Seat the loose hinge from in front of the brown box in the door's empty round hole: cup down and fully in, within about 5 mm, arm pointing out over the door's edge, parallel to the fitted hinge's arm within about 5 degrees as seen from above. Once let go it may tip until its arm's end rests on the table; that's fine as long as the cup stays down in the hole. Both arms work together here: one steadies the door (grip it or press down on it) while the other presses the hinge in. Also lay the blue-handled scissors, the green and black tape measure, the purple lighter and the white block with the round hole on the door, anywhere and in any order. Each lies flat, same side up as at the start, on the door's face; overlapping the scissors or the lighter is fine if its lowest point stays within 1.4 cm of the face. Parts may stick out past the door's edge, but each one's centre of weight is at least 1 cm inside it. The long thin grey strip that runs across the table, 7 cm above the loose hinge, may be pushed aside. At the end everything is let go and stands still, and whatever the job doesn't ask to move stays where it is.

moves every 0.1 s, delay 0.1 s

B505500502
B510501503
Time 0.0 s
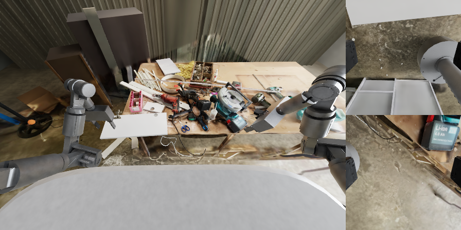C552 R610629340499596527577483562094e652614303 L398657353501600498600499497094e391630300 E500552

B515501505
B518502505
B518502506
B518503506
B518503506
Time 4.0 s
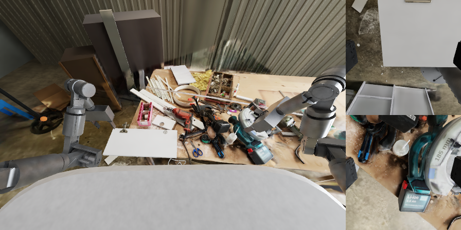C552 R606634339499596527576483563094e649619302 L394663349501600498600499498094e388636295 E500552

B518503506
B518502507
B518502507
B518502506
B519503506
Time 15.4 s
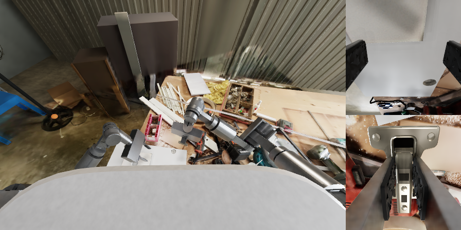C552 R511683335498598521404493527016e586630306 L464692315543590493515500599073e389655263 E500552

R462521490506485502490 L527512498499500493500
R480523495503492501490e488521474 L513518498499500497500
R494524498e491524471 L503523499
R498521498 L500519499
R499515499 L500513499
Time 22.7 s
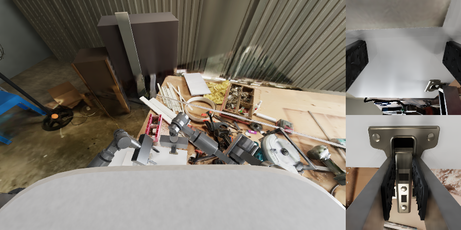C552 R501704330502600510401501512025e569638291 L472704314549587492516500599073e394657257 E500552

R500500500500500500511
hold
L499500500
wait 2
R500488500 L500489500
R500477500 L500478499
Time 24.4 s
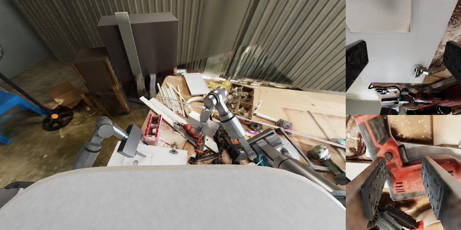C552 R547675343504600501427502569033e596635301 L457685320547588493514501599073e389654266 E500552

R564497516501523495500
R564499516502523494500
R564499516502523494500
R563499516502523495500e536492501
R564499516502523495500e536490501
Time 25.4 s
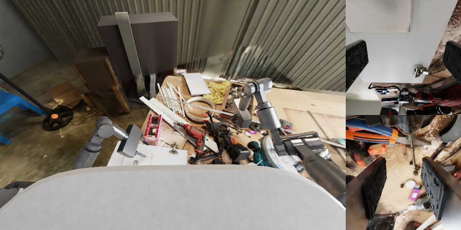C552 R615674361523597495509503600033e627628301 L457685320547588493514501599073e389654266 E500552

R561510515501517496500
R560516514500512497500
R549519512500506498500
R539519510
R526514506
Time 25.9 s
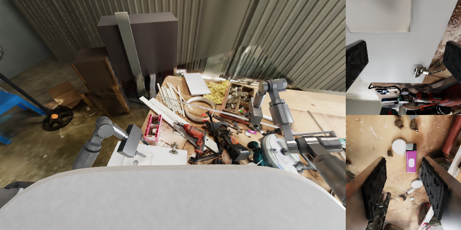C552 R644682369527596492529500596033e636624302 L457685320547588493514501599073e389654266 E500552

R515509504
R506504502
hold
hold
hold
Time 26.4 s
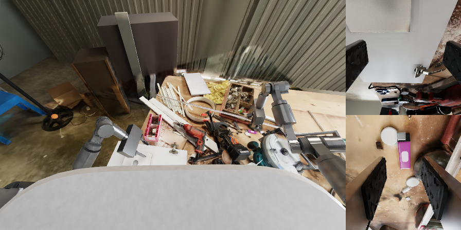C552 R648685370527596491529501596033e638624301 L457685320547588493514501599073e389654266 E500552

R503509499500499501500
R506517498501498501500
R510529496501497500500
R513538494500496500500
R511536495
R509531497
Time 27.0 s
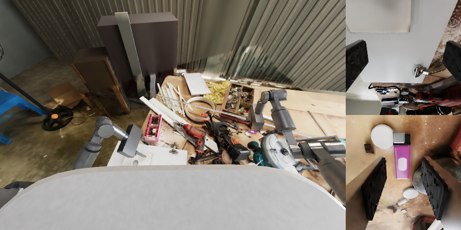C552 R653700369527596494524499597033e639627297 L457685320547588493514501599073e389654266 E500552

R506522498
R503515498
R503511499
R503509499
R501505500500500500468
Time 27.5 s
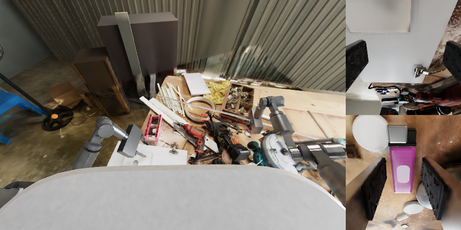C552 R656708368527596494524499597033e639628295 L457685320547588493514501599073e389654266 E500552

R500501500500500500468
R500500500500500500480
R500500500500500500480
R500500500500500500480
hold
R497489501
R494479502
R490464502
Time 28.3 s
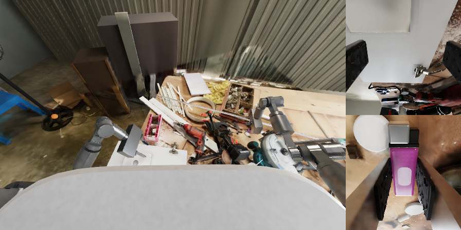C552 R655705368527596493523500597022e639628296 L457685320547588493514501599073e389654266 E500552

R487451503
R478448499
R469449493
R459461483
R450472476
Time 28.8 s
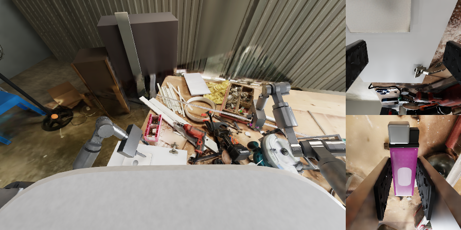C552 R641679365527596494524499597022e637626298 L457685320547588493514501599073e389654266 E500552

R446482475500496500490
R445489476500492500490
R445494477499479500490
R445498479499467500490
R442500480500464500490
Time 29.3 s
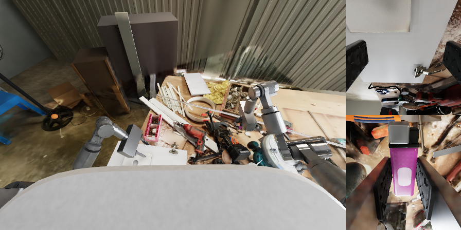C552 R611673352527596502494500600022e629632297 L457685320547588493514501599073e389654266 E500552

R440501480500465500490
R440502479500466500490e489505500
R439503479500465501490e488503503
R441502480500465500490
R440501480500466500490
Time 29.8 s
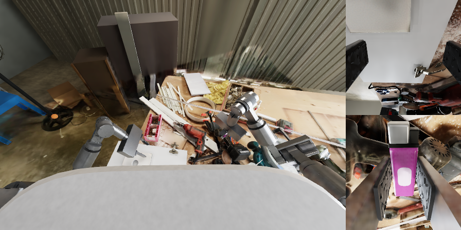C552 R578674340520596518433500574022e621636296 L457685320547588493514501599073e389654266 E500552

R439502480500465500490
R439503480500465500490
R441505481500466500490
R443507481500468501490e481497509
R444513481500483501490
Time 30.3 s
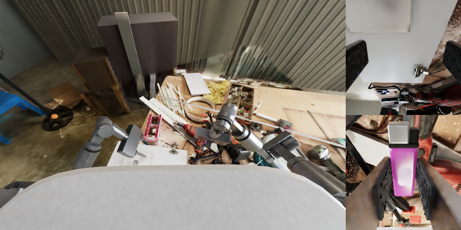C552 R546677329504596526402500517022e607637298 L457685320547588493514501599073e389654266 E500552

R444517481500496500490
R445523481
R448528482
R464534487
R480538492e486517473
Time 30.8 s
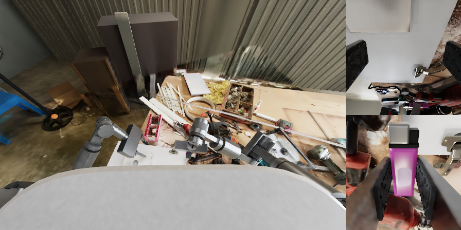C552 R518690320501596527401498512022e590641294 L457685320547588493514501599073e389654266 E500552

R492533496e494518472
R500528498
R501520500
R499513500
R500506500500500500514e495509483
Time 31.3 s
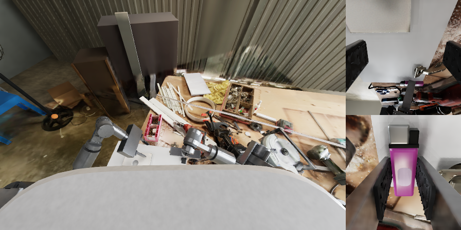C552 R516703319502596527401499513022e588647285 L457685320547588493514501599073e389654266 E500552

R500502499500500500514e494509481
R500501498500501500506
hold
hold
hold
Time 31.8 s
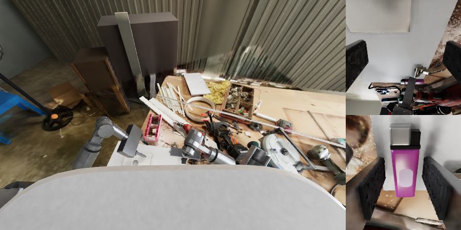C552 R517704319503596527401499513036e587648282 L457685320547588493514501599073e389654266 E500552

R500489500
R500477501
R502462500
R505451499
R517459497499509501505
R528472494497519503505
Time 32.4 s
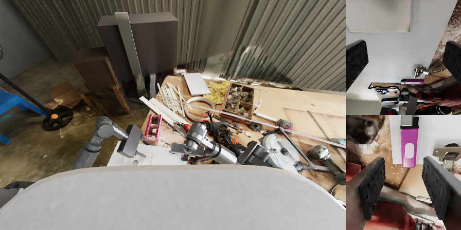C552 R520685318503596526402498518038e586646284 L457685320547588493514501599073e389654266 E500552

R543486488495528505513
R556497484493534506512
R562502483492536506514
R562502483493537505511
R562502482493536505514
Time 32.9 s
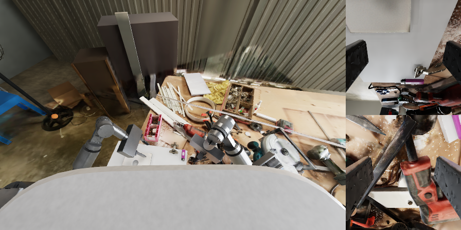C552 R549681311505599511432495573063e597651275 L457685320547588493514501599073e389654266 E500552

R561503482493536506511e539507472
R549507486494529505509e536505475
R538510489495522503506
R526520492498512501500
R517530495
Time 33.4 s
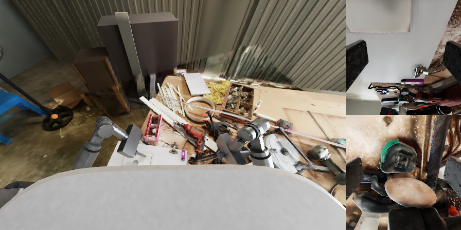C552 R573686305500600501475499597080e612655261 L457685320547588493514501599073e389654266 E500552

R509527496
R505521498e514500488
R502510499e509499496
R501502499
hold
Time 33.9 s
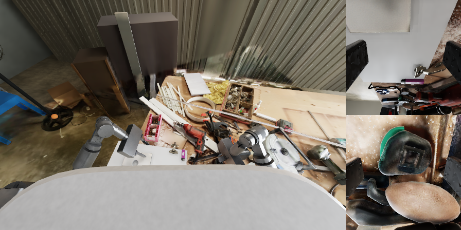C552 R576696304501600500474500597080e619655254 L457685320547588493514501599073e389654266 E500552

hold
R499503500
R498506500499502501500
R499508499
R499508499
R499507500
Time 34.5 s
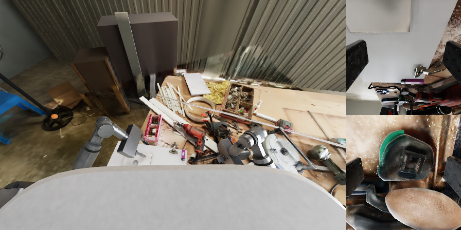C552 R575699304500600500476500597080e619656252 L457685320547588493514501599073e389654266 E500552

R499507500
R500508499
R501508499
R500508500
R500507500
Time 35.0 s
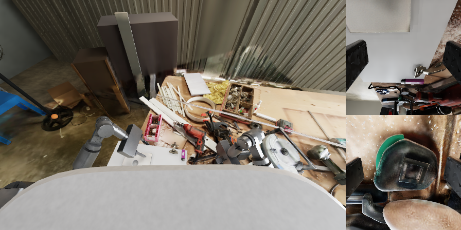C552 R574702304499600500476500597080e619656250 L457685320547588493514501599073e389654266 E500552

R500504500500501500460
R500501500500501500460
R500500500500500500460
R501500500500500500460
R501500500500500500460
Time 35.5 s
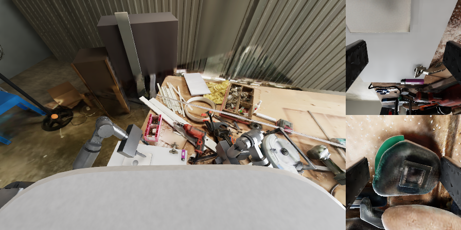C552 R574703303499600500476500597068e618656250 L457685320547588493514501599073e389654266 E500552

hold
R495492499
R491484498
R486470498
R482459499
R465460502
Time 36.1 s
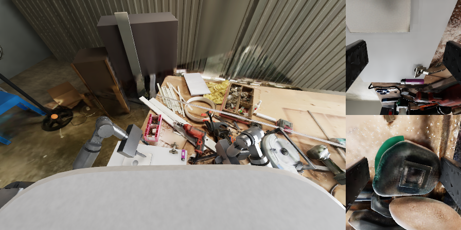C552 R570692302500600499477501597068e611656256 L457685320547588493514501599073e389654266 E500552

R450465503
R440477502e452493532
R435487500e452491524
R435495500
R434500500
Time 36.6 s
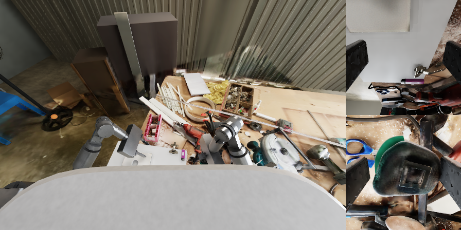C552 R535682302500600499477501597068e584652270 L457685320547588493514501599073e389654266 E500552

R434502499
R434502499
R435505499e461485510
R436507499e464483511
R450517500
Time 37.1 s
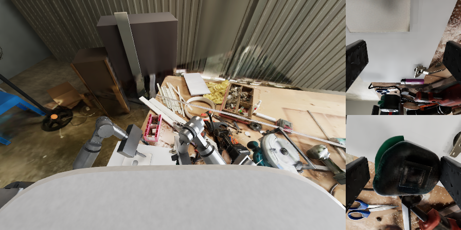C552 R504685301500600499477501597068e564647272 L457685320547588493514501599073e389654266 E500552

R462527499
R475528499
R484525499e499498504
R492518500e505499508
R499512501
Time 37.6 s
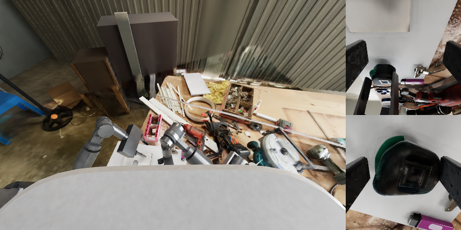C552 R490698301500600499476501597068e557644272 L457685320547588493514501599073e389654266 E500552

R500506500500500500516
R500502499500500500516
R500500500500500500510
Re503499506
Re503499506
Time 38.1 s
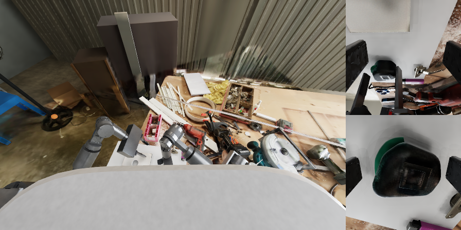C552 R490699301499600499476501597084e558644273 L457685320547588493514501599073e389654266 E500552

hold
hold
hold
R500488500
R501476499
R509472497500495501500
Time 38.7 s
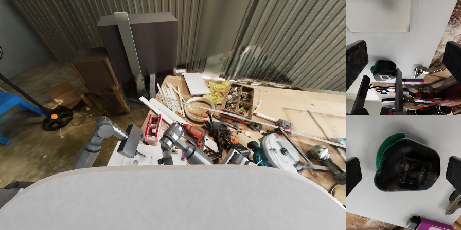C552 R491695301500600499476501597084e560644276 L457685320547588493514501599073e389654266 E500552

R517471494499489501500
R528480490497477501500e530499524
R538491487496466502500e543501527
R545496487496463503500
R547499484495464502500
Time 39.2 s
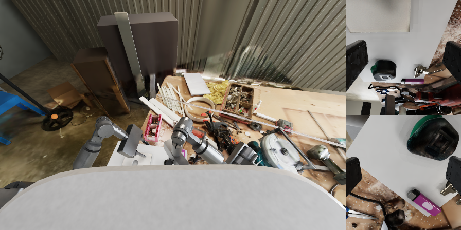C552 R506685295497600493433503574084e573643284 L457685320547588493514501599073e389654266 E500552

R548500484495464502505
R548500485496463503505
R548500485496464502500
R549499484495464502500
R547500484495464502500
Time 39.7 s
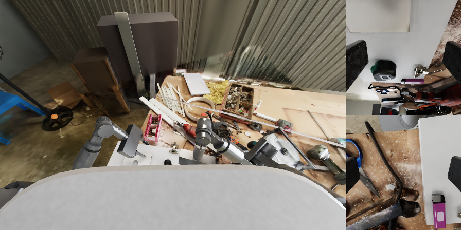C552 R532685286500599483401502511088e597644290 L457685320547588493514501599073e389654266 E500552

R547501485496464502500
R544504486497476501500
R542508487498490500500
R530507490499496500500
R520506493e518506483
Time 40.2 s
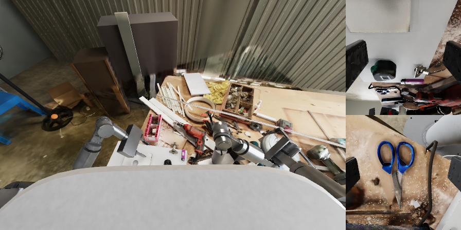C552 R554687280506598480404500474088e616642290 L457685320547588493514501599073e389654266 E500552

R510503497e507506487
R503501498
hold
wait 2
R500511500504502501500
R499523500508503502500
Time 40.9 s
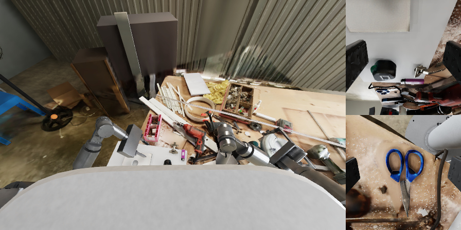C552 R555690279504598483404500473088e621644284 L457685320547588493513501599073e389654266 E500552

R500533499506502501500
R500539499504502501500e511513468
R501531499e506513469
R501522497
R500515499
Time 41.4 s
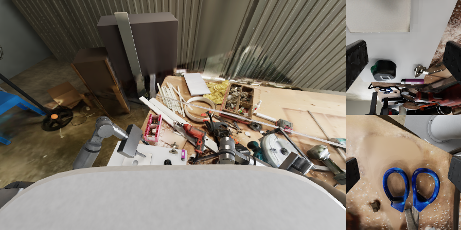C552 R555706279502599490403499477088e626649273 L457685320547588493514501599073e389654266 E500552

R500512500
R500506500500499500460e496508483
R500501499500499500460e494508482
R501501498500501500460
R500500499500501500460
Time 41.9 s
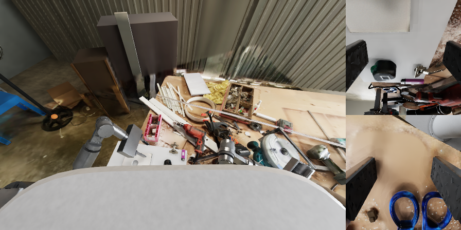C552 R556709279502599490403500476038e626651268 L457685320547588493514501599073e389654266 E500552

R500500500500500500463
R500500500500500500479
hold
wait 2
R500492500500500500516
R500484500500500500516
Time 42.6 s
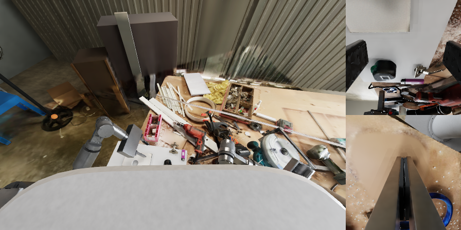C552 R556708279503599490403500476010e625651268 L457685320547588493514501599073e389654266 E500552

R500481500500500500525
R500480500500500500519
R499479500500500500524
R499479501500500500519
R499481501500500500523
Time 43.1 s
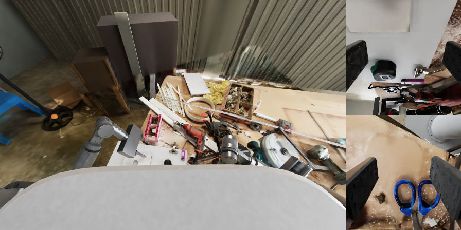C552 R556697279503599490403500476055e622650272 L457685320547588493514501599073e389654266 E500552

R500483501500500500519
R500486501500500500523
R499487501500500500519e492501502
R497487504e489500506
R495487506498500500500
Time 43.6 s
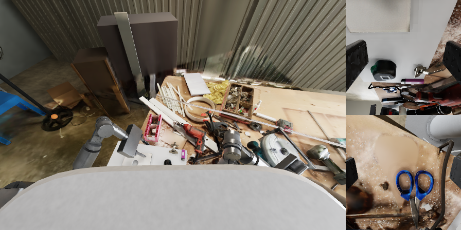C552 R555689279503599490403500476092e617649276 L457685320547588493514501599073e389654266 E500552

R491492513495500499500
R487498520494500499500
R487499519495499499500
R490499515496499499500
R495499508
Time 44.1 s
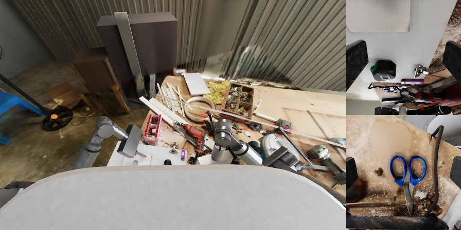C552 R550687288505598481403500476092e611647283 L457685320547588493514501599073e389654266 E500552

R498500502e501496506
Re502497504
hold
hold
hold
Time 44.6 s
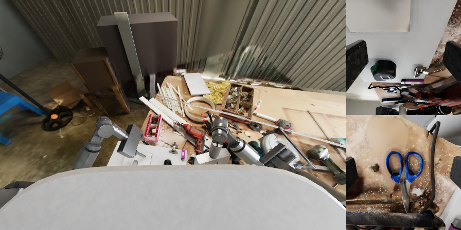C552 R549687288505598480403500475092e610647284 L457685320547588493514501599073e389654266 E500552

R500503501501506500500
R500506501502512499500
R501512501504521499495
R500516502505528499495
R500519502506532499494
R500520502507533499495
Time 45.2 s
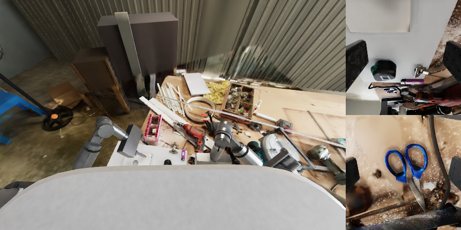C552 R549694289499599487402502519087e612650275 L457685320547588493514501599073e389654266 E500552

R501516501505527499495
R501513501504521499500
R500508501502514500500
R500504499501507500500e503501496
R500502500501503500500e503499500
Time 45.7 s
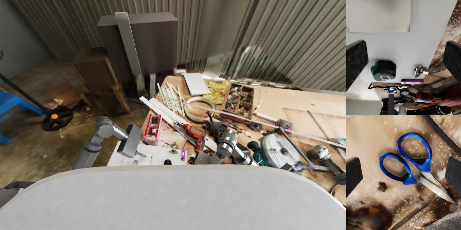C552 R549700290497600495415500552083e613654264 L457685320547588493514501599073e389654266 E500552

hold
hold
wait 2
R500509500
R500517501
R501516500
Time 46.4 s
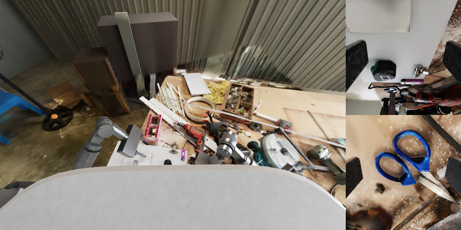C552 R548704291496600496415499553083e615654263 L457685320547588493514501599073e389654266 E500552

R501512500
R500511500
R500511500
R500506499500500499460
R500501500500500499460
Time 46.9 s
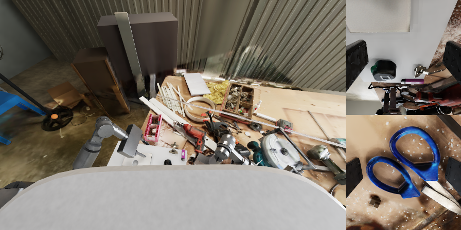C552 R549709291497600496415500553070e616655261 L457685320547588493514501599073e389654266 E500552

R500500500500500500460
R500500500500500500460
R500500500500500500460
hold
R502497492
R504493484
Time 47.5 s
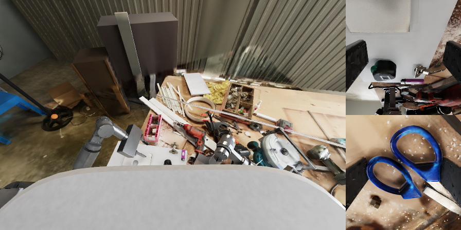C552 R549709290497600496415500553070e616655260 L457685320547588493514501599073e389654266 E500552

R505492474
R507493469
R504485479
R500475490
R494465497
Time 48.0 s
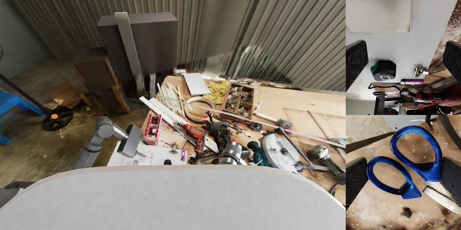C552 R552701278498600495415501553070e615656256 L457685320547588493514501599073e389654266 E500552

R488459501
R472469505500506501490
R458480507500513501490
R447490507500515500490
R438498508500516500490e446495511
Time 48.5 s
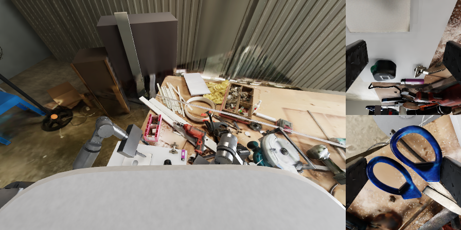C552 R535687280497600495425501566070e595656263 L457685320547588493514501599073e389654266 E500552

R442504507501516501490e455494507
R449507507501515501490
R463518504500508500490
R475529502
R486529502
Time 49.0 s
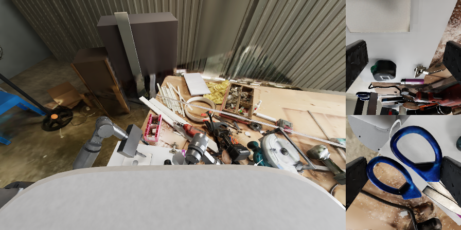C552 R511695283496600497441500580070e578654263 L457685320547588493514501599073e389654266 E500552

R492524501
R497518500e507501501
R500512499e507500503
R500506500500500500517
R500501500500500500517
